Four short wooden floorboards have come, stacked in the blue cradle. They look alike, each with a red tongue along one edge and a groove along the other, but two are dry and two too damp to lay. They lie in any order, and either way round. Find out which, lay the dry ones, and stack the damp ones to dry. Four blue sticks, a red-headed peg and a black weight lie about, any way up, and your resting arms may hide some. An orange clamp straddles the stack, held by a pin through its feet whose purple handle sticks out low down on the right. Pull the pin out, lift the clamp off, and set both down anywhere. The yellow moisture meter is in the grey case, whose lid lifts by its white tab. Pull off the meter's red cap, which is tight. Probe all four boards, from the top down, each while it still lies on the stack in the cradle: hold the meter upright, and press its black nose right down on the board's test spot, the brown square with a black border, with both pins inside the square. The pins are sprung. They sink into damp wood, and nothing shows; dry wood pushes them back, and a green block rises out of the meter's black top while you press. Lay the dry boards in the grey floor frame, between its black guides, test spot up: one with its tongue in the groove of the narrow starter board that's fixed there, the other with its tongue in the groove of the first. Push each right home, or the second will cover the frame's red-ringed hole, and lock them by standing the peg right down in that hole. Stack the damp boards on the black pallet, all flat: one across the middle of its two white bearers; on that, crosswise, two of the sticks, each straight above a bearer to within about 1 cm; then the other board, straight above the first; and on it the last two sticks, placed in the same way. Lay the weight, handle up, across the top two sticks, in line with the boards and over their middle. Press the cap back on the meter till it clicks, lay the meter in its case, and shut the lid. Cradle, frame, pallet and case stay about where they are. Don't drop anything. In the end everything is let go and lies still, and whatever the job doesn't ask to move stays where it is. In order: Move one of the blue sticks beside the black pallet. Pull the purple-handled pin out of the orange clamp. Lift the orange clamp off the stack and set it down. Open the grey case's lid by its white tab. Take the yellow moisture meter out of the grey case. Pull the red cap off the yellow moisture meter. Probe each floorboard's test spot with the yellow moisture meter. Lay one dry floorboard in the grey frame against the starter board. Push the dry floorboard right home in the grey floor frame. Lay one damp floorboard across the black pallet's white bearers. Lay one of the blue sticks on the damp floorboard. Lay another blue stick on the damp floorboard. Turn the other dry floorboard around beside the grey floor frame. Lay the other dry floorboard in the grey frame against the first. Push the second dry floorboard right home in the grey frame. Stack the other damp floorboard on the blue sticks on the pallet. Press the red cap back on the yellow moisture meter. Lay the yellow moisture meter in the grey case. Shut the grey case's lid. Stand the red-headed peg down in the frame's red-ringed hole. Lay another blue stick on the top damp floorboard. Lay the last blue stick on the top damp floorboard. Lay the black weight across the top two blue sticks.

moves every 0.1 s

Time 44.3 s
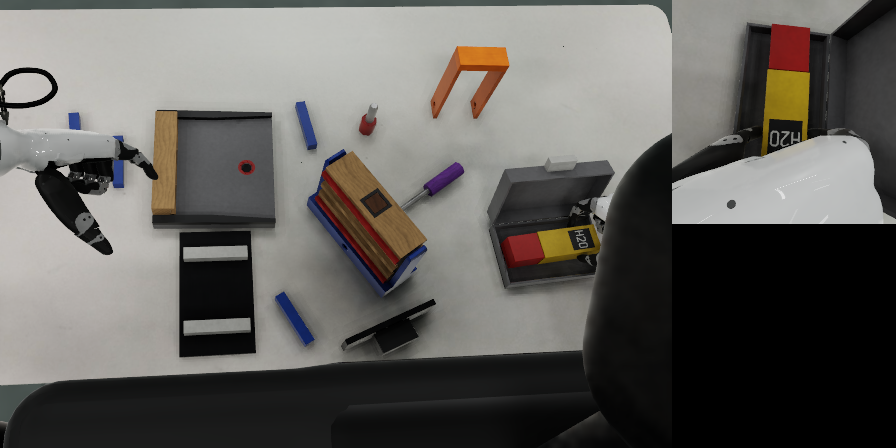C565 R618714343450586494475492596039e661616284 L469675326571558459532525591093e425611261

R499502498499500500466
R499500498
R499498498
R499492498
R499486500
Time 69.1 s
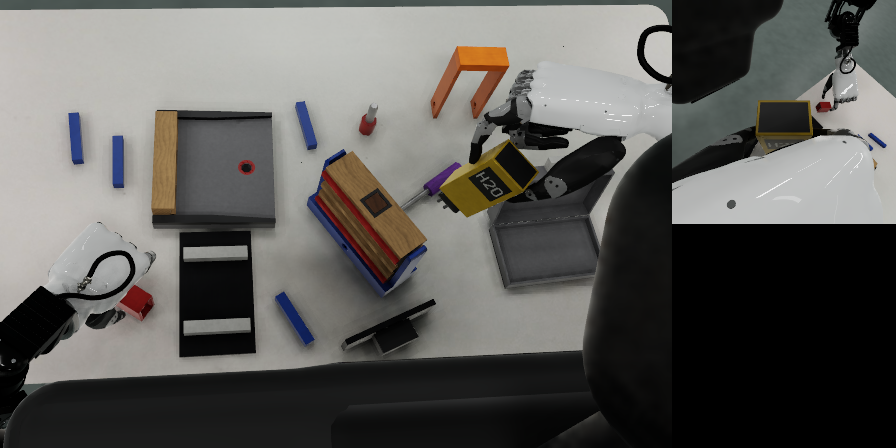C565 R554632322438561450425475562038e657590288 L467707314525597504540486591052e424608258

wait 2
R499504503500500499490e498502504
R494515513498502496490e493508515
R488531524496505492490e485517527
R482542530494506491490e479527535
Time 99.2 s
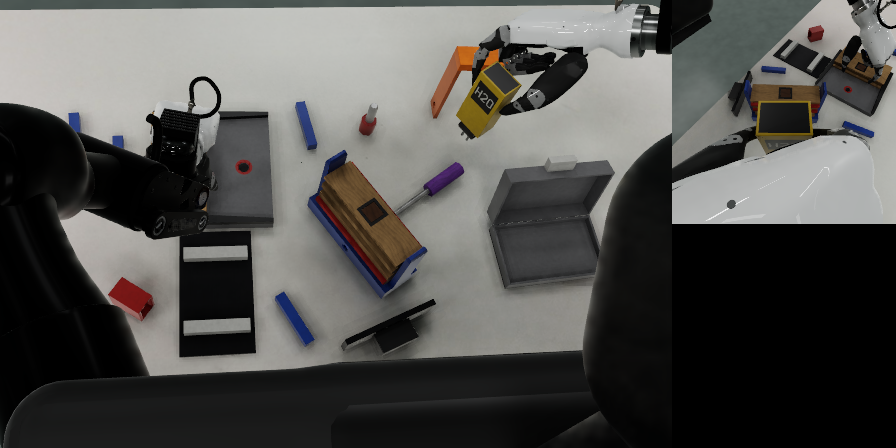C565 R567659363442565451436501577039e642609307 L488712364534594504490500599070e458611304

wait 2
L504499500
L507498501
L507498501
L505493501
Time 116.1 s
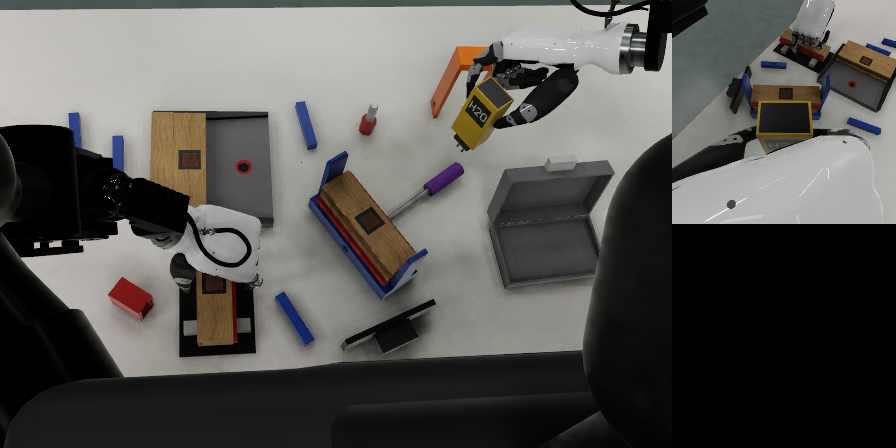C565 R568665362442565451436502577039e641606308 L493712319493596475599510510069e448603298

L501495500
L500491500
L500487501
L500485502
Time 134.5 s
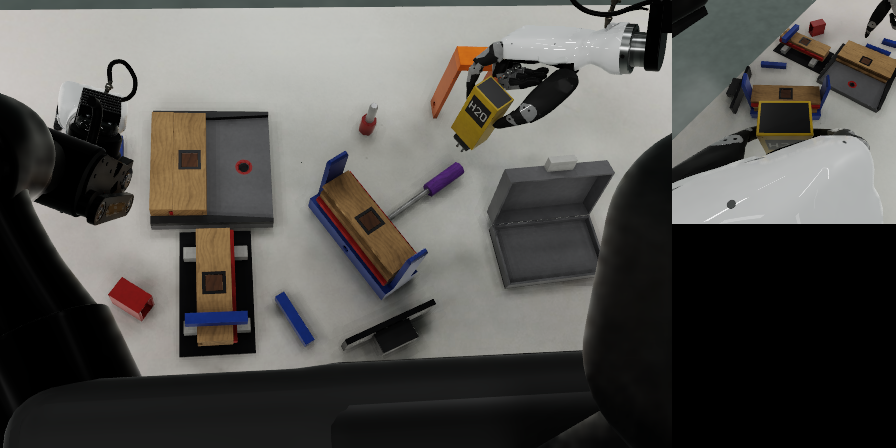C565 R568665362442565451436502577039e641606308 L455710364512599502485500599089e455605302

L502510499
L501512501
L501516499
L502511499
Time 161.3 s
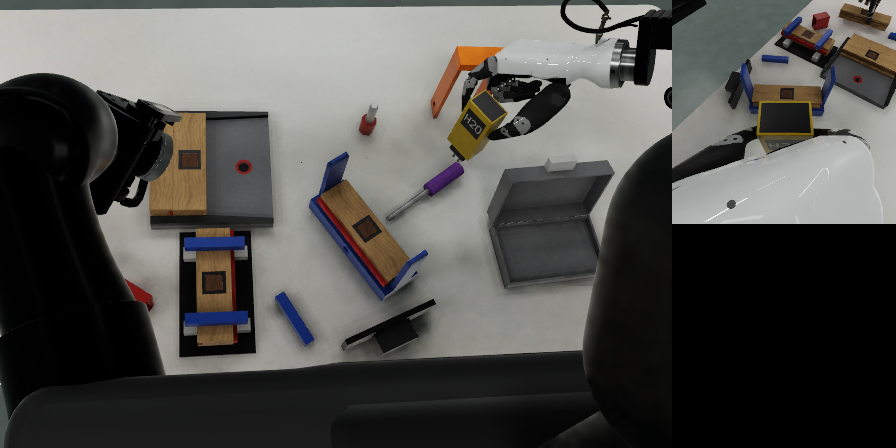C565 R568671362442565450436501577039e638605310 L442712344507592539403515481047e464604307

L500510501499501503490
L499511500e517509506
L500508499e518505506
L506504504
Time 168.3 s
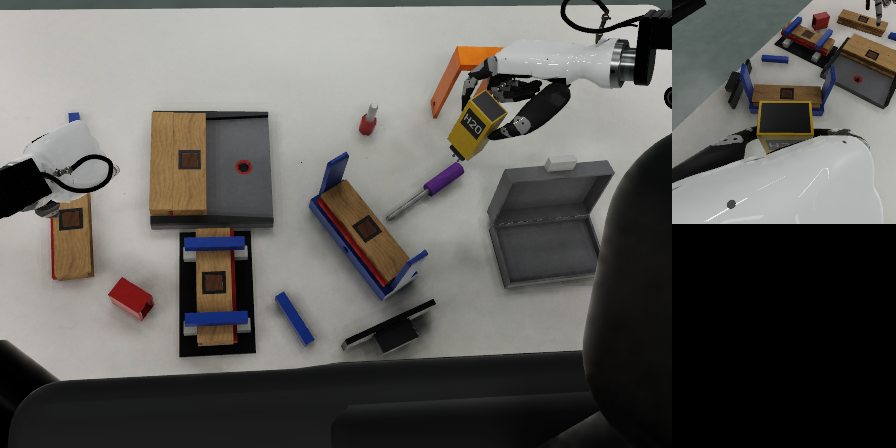C565 R568671362442565450436501577039e638605310 L447707345491600505569503572070e434603282

L493503487498508505500e495500492
L494502489499507504500e496500493
L494503490499506504500e496500494
L495502491499505504500e497500495
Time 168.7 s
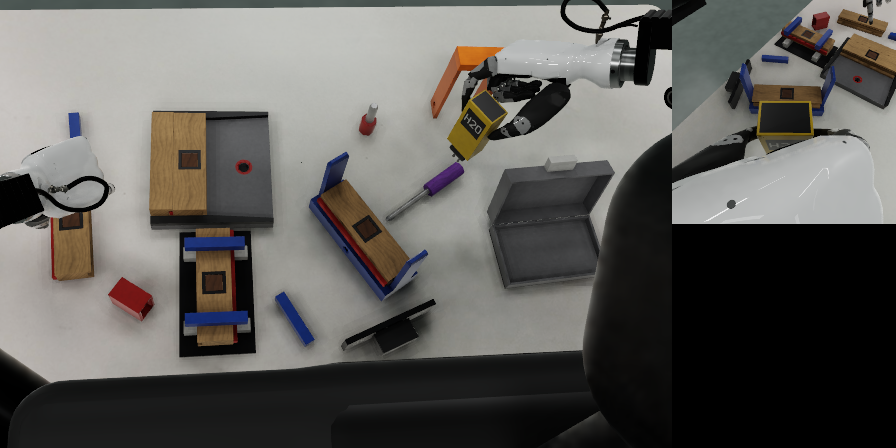C565 R568671362442565450436501577039e638605310 L445708341485599504576508564070e432603280

L495502493499503503500e498500496
L496501495499502502500e498500497
L497500497e499500498
L498500498e499500499
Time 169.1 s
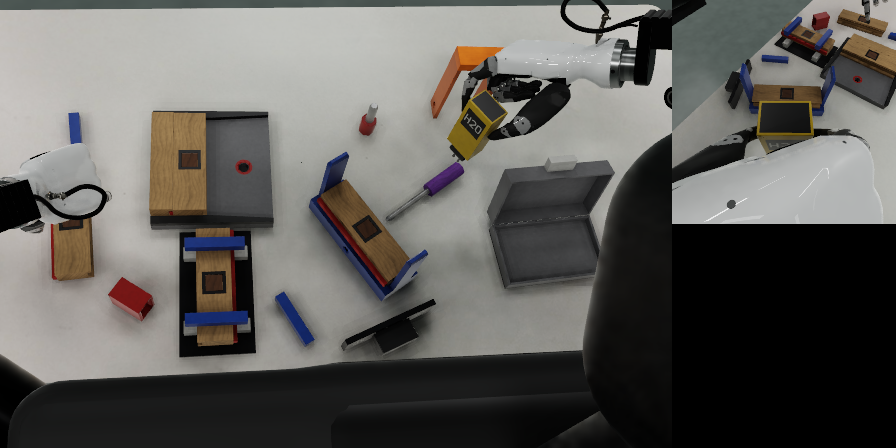C565 R568671362442565450436501577039e638605310 L444708339483598504578511562070e432603279

hold
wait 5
L500505501500500500511
L500510502500500500511
L502514501500501500508
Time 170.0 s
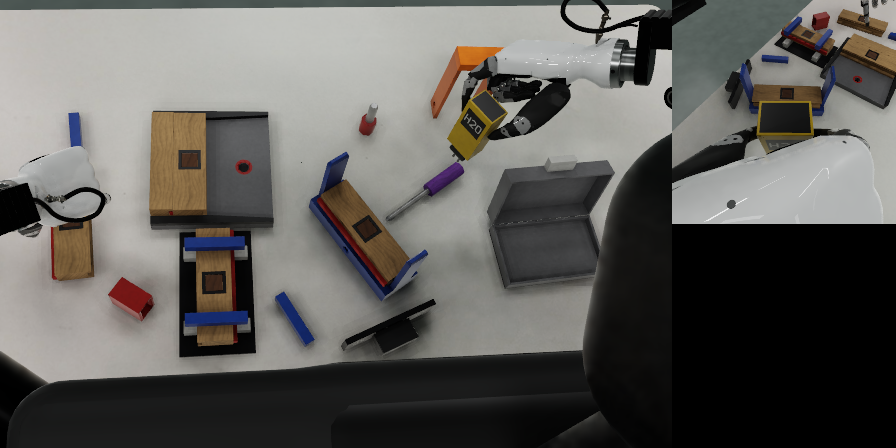C565 R568671362442565450436501577039e638605310 L443711339483598504578511562080e432605280

L502515501500501499505
L502515500
L502513500
L503511500
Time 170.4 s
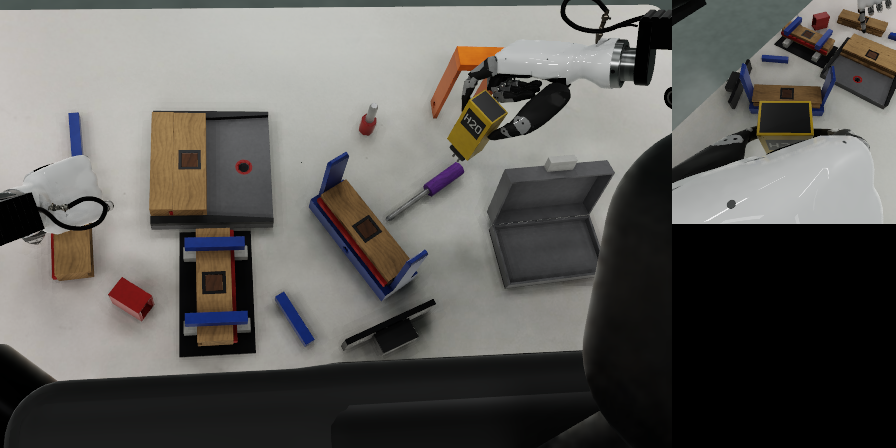C565 R568671362442565450436501577039e638605310 L443716339483598504578511562082e433609282

L503506501500500500460
L502502501500500500460
L502500501500500500460
L502500501500500499460
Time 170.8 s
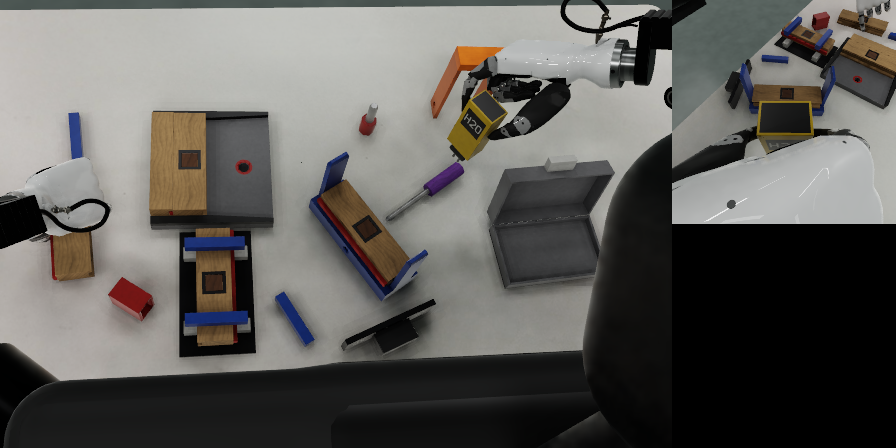C565 R568671362442565450436501577039e638605310 L443717339483598504578511562057e434610283

L502500501500500499460
L502500501500500500460
L501495501
L501490501
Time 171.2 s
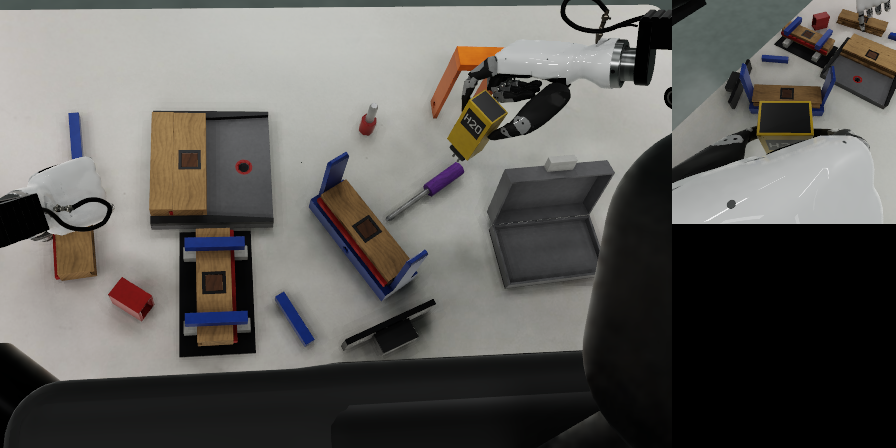C565 R568671362442565450436501577039e638605310 L444716339483599503578511561057e434609283

L499486501
L498485500
L498485501
L498485501
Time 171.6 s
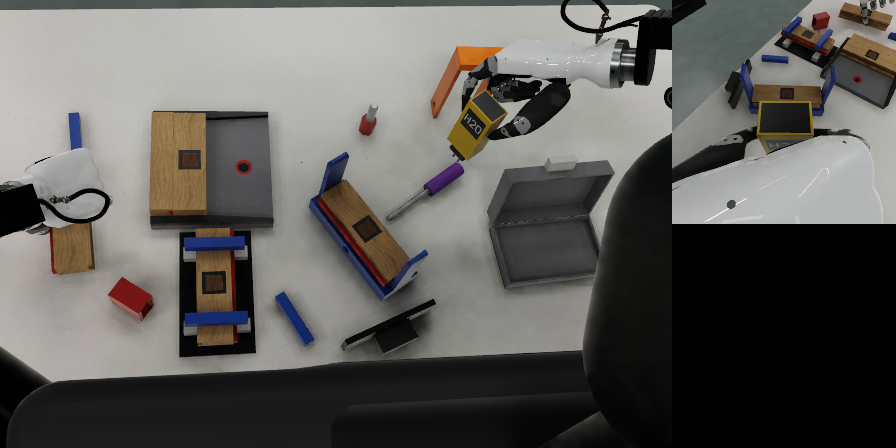C565 R568671362442565450436501577039e638605310 L444711339483599503578511561057e433605281

L498484501
L498485500
L498485501
L498484500
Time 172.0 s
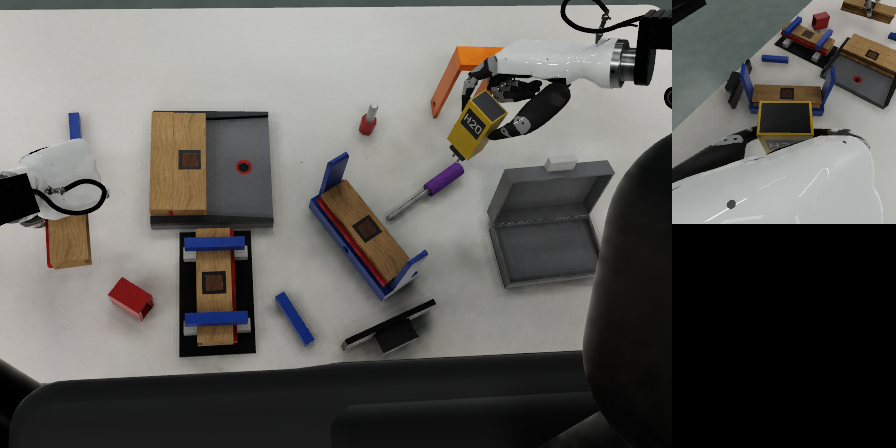C565 R568671362442565450436501577039e638605310 L444705339483598503578511561057e431601278

L498484501
L498486501
L498487501
L498492500
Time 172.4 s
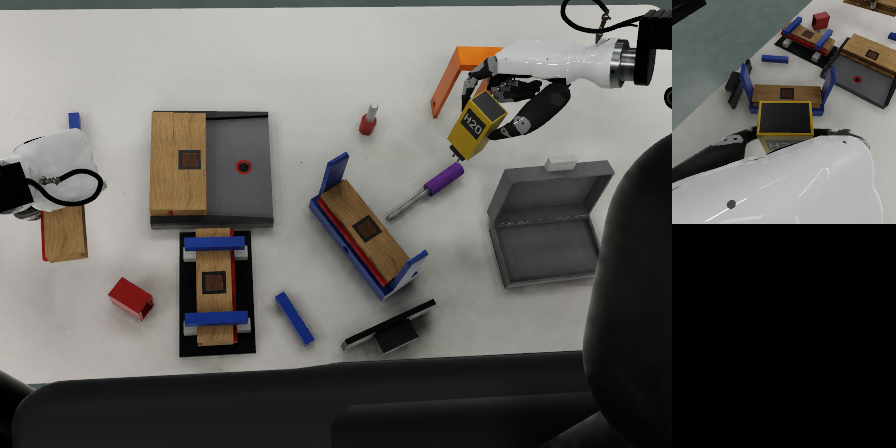C565 R568671362442565450436501577039e638605310 L444700340483598504578511561057e431598275

L498496500
hold
hold
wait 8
L505501506e502502505
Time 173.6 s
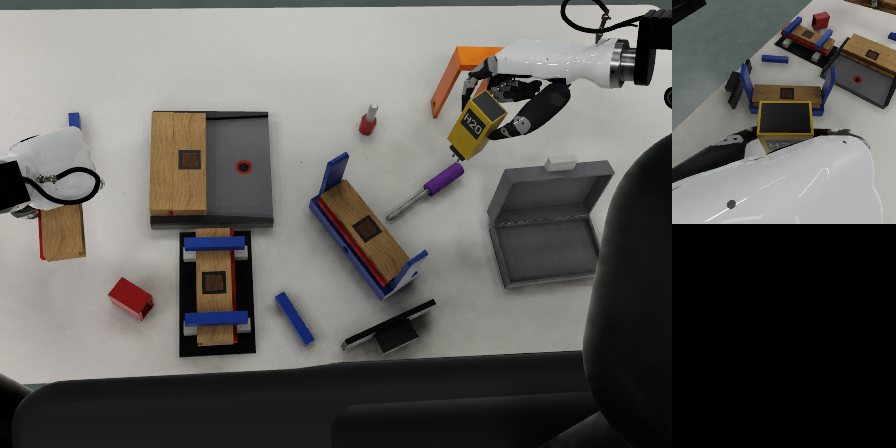C565 R568671362442565450436501577039e638605310 L444699340483598504578511562057e431598275

L519502521501503502490e507505516
L542503538502506503490e515511531
L565507546501507502490e524517541
L584510544500508501490e531522545
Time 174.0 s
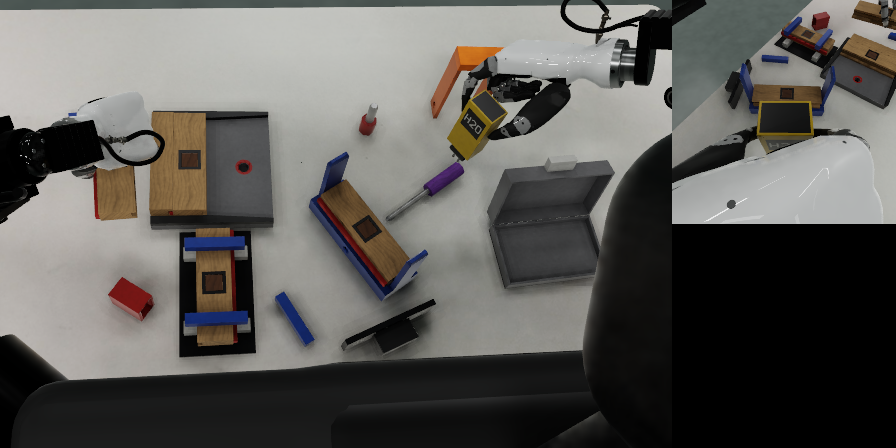C565 R568671362442565450436501577039e638605310 L462699356480598508581512558057e437603286

L595512533499508499490e535526543
L594512520498506496490e535526536
L579511509498505496490e531523526
L552508502498503497490e521516516
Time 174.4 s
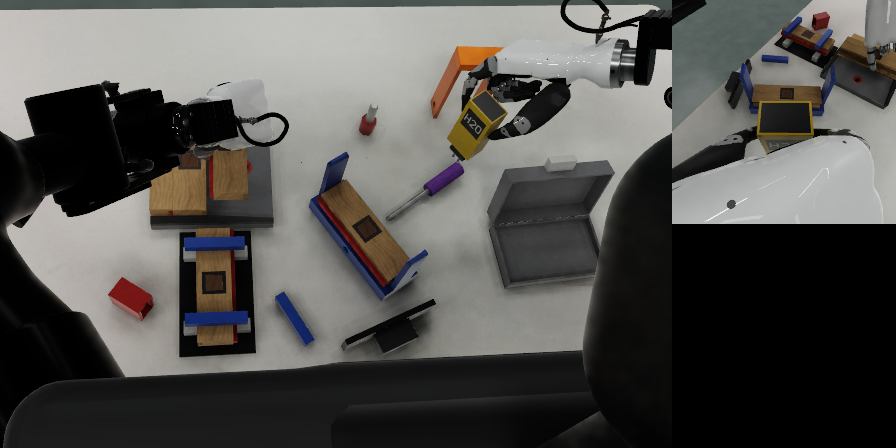C565 R568671362442565450436501577039e638605310 L495702364485598508585509552057e449611299

L523505499e510507507
L506502500
hold
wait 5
L500505500
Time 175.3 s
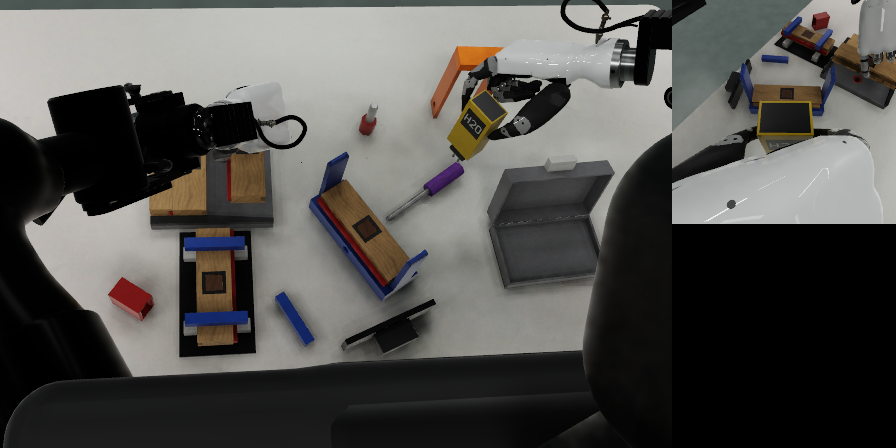C565 R568671362442565450436501577039e638605310 L498703364485599507585509551057e451613300

L500509500
L500512499499500501490
L500514499
L500513499499501500490
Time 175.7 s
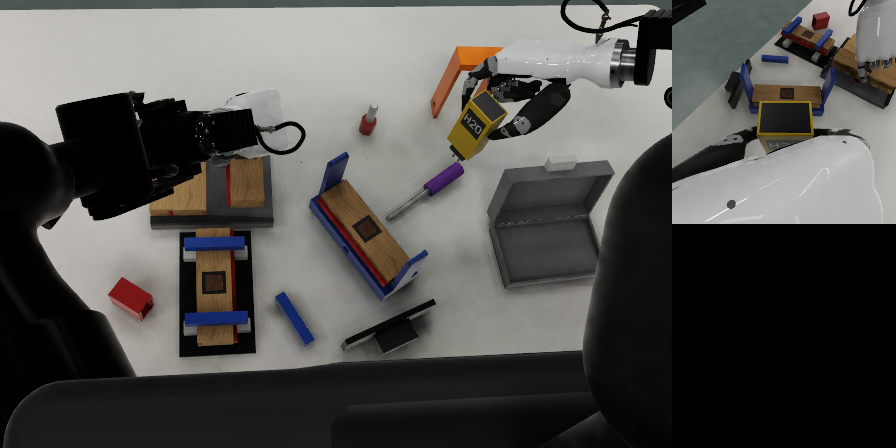C565 R568671362442565450436501577039e638605310 L498707364485599506585510552057e453615301

L500514499
L500514499
L501511498499500500490
L501506499
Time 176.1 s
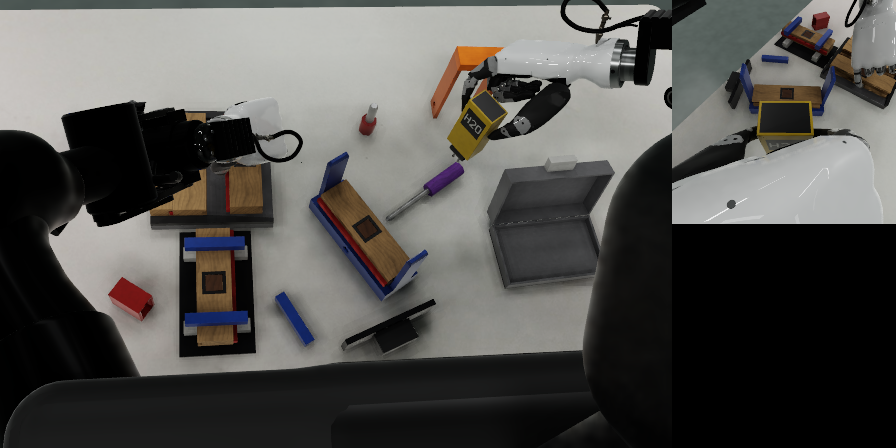C565 R568671362442565450436501577039e638605310 L498713364485599505585510552057e454619301

L501504500
L501503500499501500529
L500502499499501500529
L500500499500500500519
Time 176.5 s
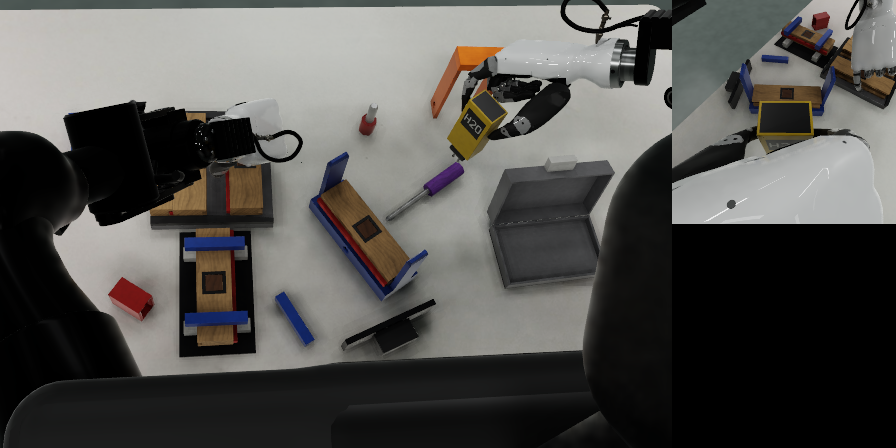C565 R568671362442565450436501577039e638605310 L498713364485599505585510551073e455619302

L500500499500500500505
hold
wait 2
L500497500498499503500
L502493500495499506500
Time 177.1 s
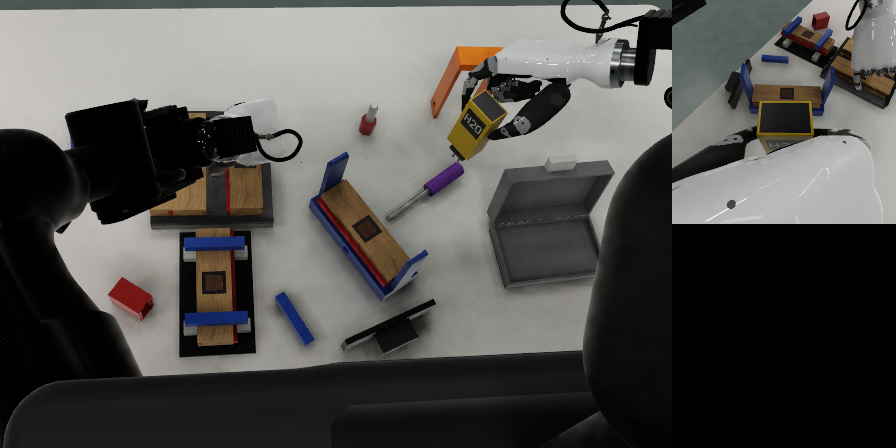C565 R568671362442565450436501577039e638605310 L497713364482598502584515552076e456618302

L507487502493498508500
L508484504492497509500
L509487505495499506500
L510492504497493500500
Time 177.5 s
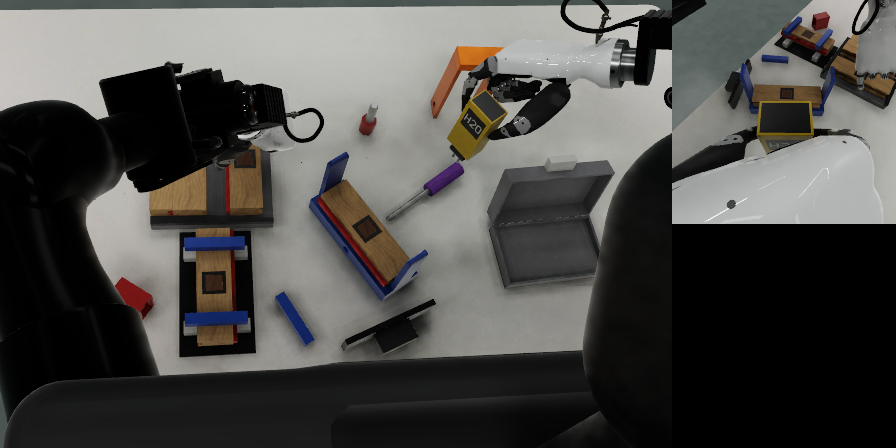C565 R568671362442565450436501577039e638605310 L499709364472596492580528553076e461614306

L509497501496486496500
L508499501496485495500
L507501499496485495500
L507501499497484494500
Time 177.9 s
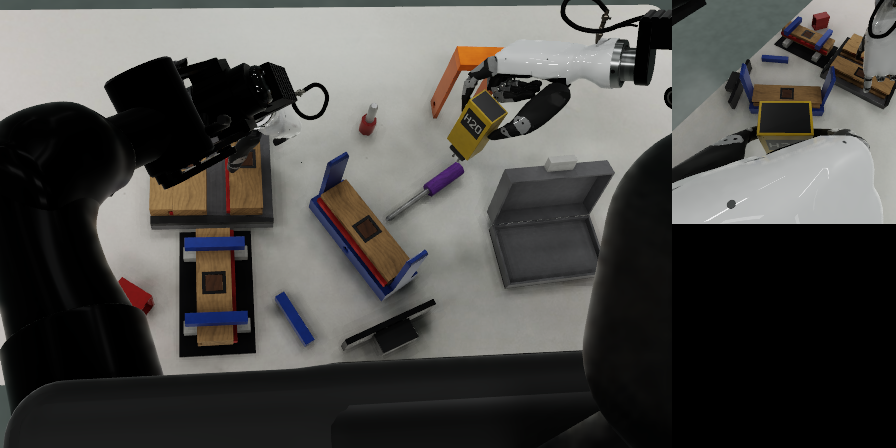C565 R568671362442565450436501577039e638605310 L502707365484597480567526570076e463616306

L507502499497484494500
L506502499497484494496
L507502499497484494500
L506502499498483495500
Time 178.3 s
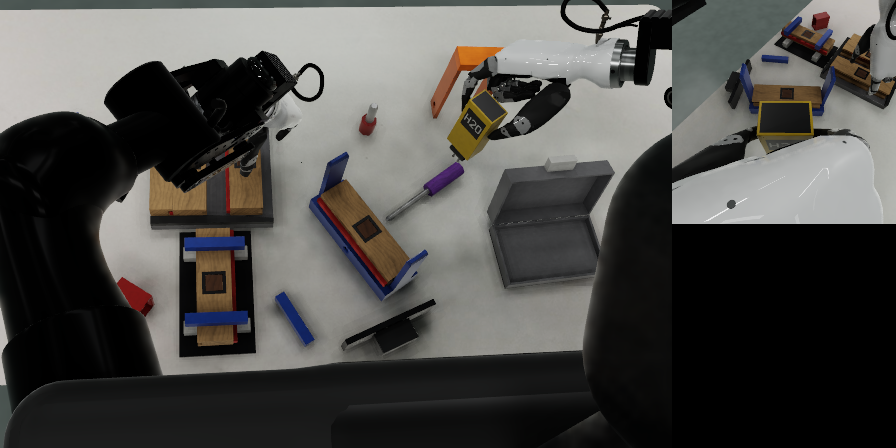C565 R568671362442565450436501577039e638605310 L504707366498597474550523584076e463620305

L506502499498483495500
L507503498498484494500
L507503499499484495500
L507504498499484495500
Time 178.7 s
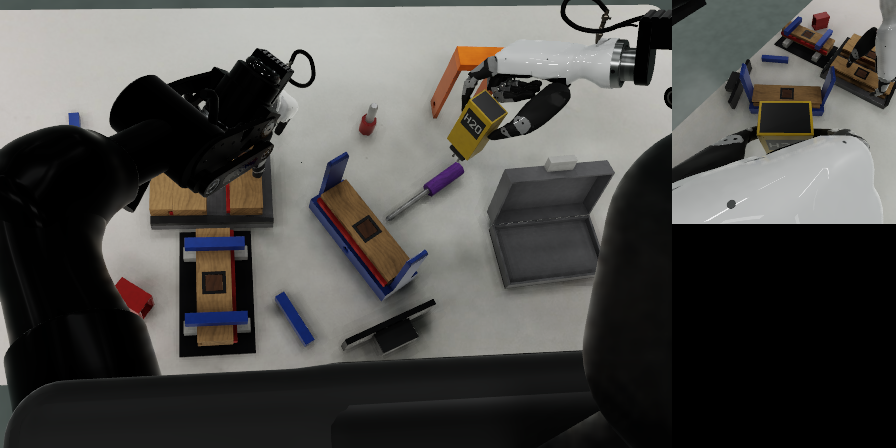C565 R568671362442565450436501577039e638605310 L507707366513596474528521594076e462624305

L508504498499484495500
L507504498499484495500
L508503498499484495500
L507503498500484495500
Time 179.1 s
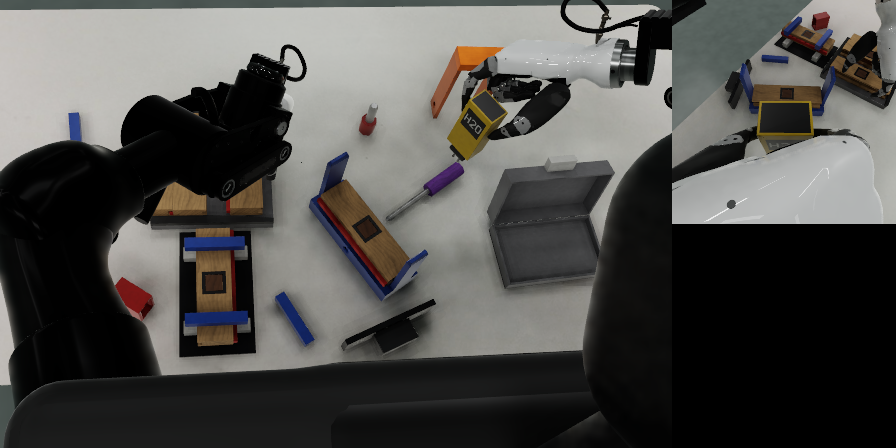C565 R568671362442565450436501577039e638605310 L509708367526594479506520598076e463628304

L508503499500484494500
L506506497504486495500
L504509497508488497500e498496501
L500513495512495499500e499482506
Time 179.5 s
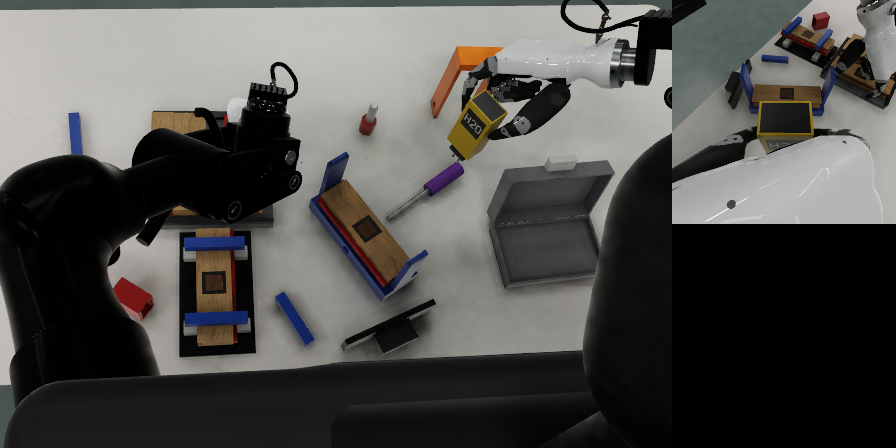C565 R568671362442565450436501577039e638605310 L510712365535593489488516598076e463630303

L497504503517501502500
L501499503510501500500
L500495503503501499500
L495498500e500490502
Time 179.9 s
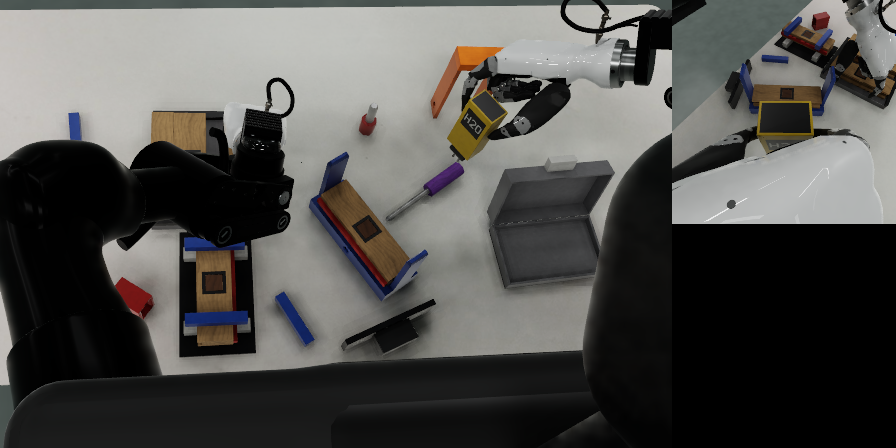C565 R568671362442565450436501577039e638605310 L508714365534594502489501599076e463624305

L490499499e500488503
L493495503
L495496502
L494499500
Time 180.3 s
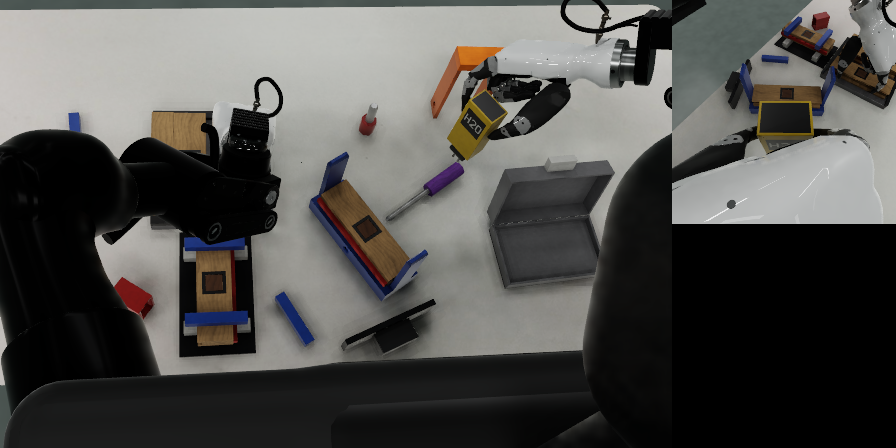C565 R568671362442565450436501577039e638605310 L506713365534594503489501599076e462621305

L494499499
L493499499e502489503
L493499500e505488504
L499495503
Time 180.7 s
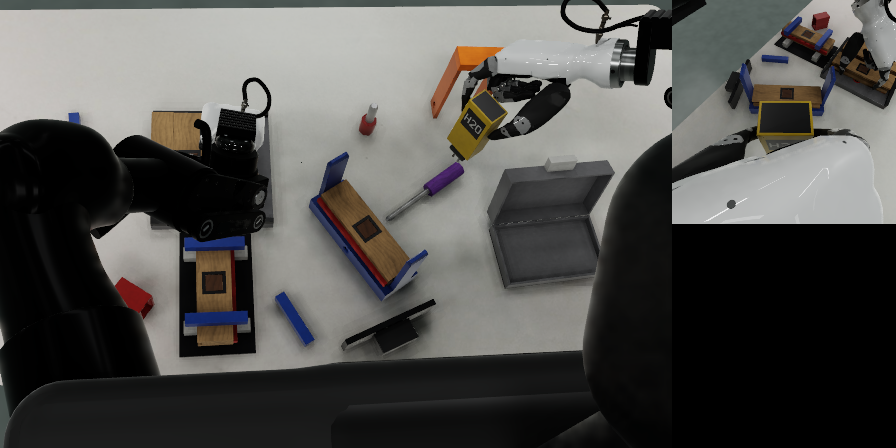C565 R568671362442565450436501577039e638605310 L502713365533594503489501599076e462618305

L499497501
L497499499
L496499500
L497500500e506491504
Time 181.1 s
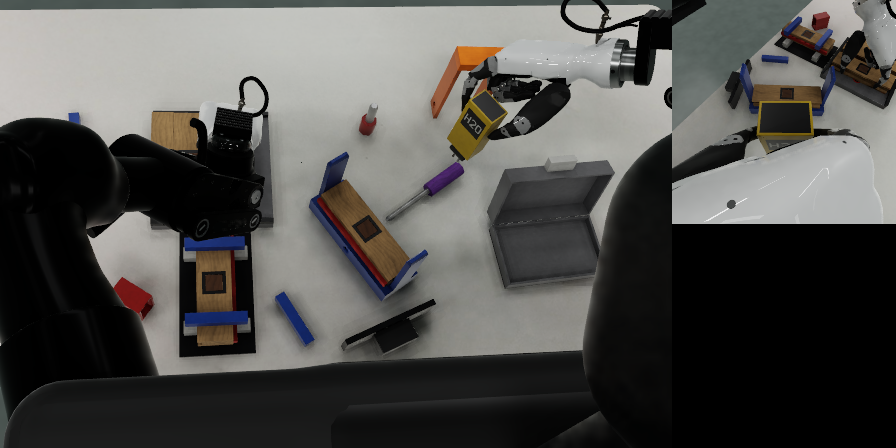C565 R568671362442565450436501577039e638605310 L501713365534594503489501599076e461618305

L496500500e507490504
L501495503
L499498500
L497500499
